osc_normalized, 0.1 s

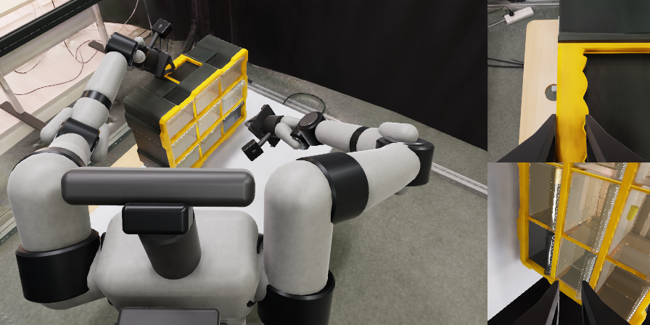R 537 -92 241, 56 61 -56, 19 56 81, 16. L 702 150 315, 59 -39 -71, -56 -83 -1, 20. Camera -200 -82 1004, 62 1 -78, 2 -100 0

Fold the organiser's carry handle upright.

[0.000, 0.000, 0.000, 0.000, 0.000, 0.000, 0.64, -0.003, -0.009, 0.032, 0.083, -0.058, 0.000, 0.73]
